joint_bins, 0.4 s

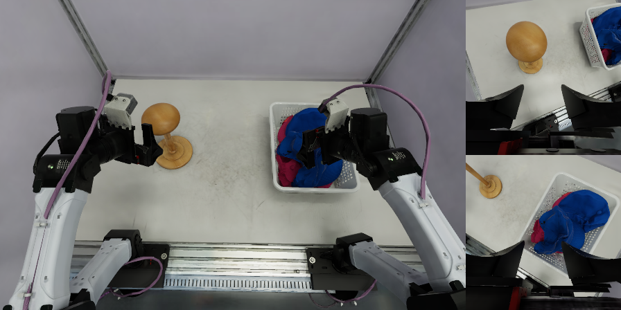R joints 13 57 56 -39 -14 -6, 265 -203 225, 66 42 -63, 47 -88 -8, 88. L joints 1 49 61 -50 22 5, 240 252 266, 74 -35 -58, -32 -94 15, 88. Camera -116 13 846, 50 1 -87, 2 -100 0

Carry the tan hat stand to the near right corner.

169 144 117 172 149 142 255 128 128 128 128 128 128 255
